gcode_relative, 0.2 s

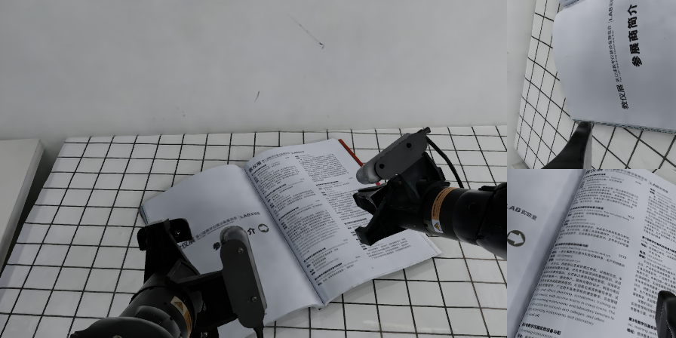R 383 -110 106, 64 45 -62, 63 -77 9, 0. L 256 115 142, 74 -5 -68, -67 -22 -71, 82. Camera 8 30 588, 67 2 -74, 0 -100 -3

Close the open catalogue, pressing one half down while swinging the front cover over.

T1 G91 G1 X12.5 Y17.3 Z-8.0 A1.1 B0.4 C3.0 S0.0
T2 G91 G1 X-6.5 Y-25.3 Z-8.1 A4.1 B-2.3 C-2.4 S81.9
